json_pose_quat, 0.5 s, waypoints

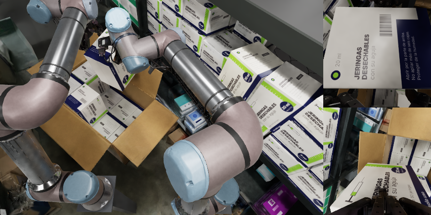R 535 144 366, 42 14 -89, -82 47 -31, 1. L 614 285 356, -5 -35 -93, -86 49 -14, 88. Camera -114 -37 990, 52 1 -85, 1 -100 0
{"right": {"position": [0.535, 0.144, 0.366], "rotation": [0.223, -0.512, 0.828, -0.052], "gripper": 0.001}, "left": {"position": [0.614, 0.285, 0.356], "rotation": [0.110, 0.486, -0.855, 0.144], "gripper": 0.088}}

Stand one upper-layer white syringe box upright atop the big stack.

{"right": {"position": [0.526, 0.127, 0.404], "rotation": [0.245, -0.530, 0.809, -0.072], "gripper": 0.000}, "left": {"position": [0.598, 0.260, 0.393], "rotation": [0.094, 0.493, -0.846, 0.177]}}
